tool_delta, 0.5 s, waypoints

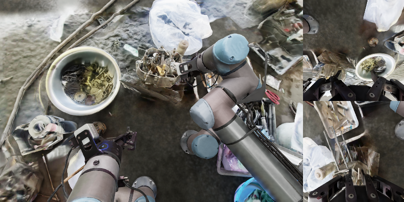R 202 613 259, -9 98 20, -27 17 -95, 29. L -105 491 -15, -5 89 46, -100 -1 -9, 87. Camera 899, 5 98 18, 100 -5 0

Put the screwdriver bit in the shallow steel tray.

R501503507501499498499
